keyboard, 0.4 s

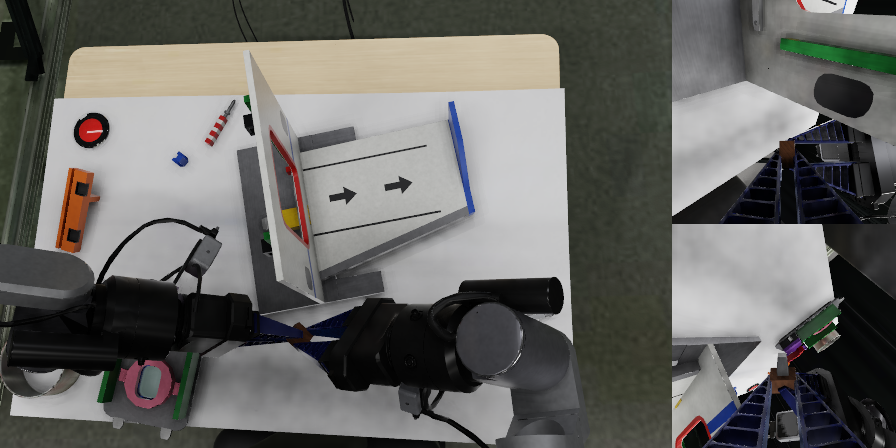R -136 756 18, -79 62 1, -43 -53 -74, 24. L -153 755 25, 79 61 -2, 60 -77 20, 14. Camera 856, -13 97 21, 99 13 0

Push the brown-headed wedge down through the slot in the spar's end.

R> x9 L> x14
